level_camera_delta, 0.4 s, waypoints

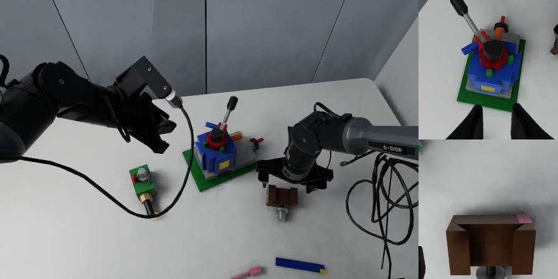R 186 642 298, 1 100 0, 99 -1 -15, 97. L -81 435 328, 53 76 36, 57 -1 -82, 22. Camera 710, 0 83 55, 100 0 0

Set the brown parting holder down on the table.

R500500500500500500501 L503500494499502501499
